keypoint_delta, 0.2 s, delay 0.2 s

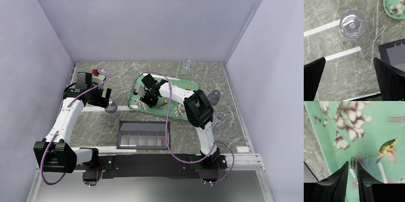R -2 916 520, -37 92 14, 33 0 94, 14. L -274 780 466, 15 83 54, 96 1 -29, 86. Camera 948, 1 86 52, 100 -1 0

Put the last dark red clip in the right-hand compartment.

R501512497503501502500501493 L500500500500500500500500501
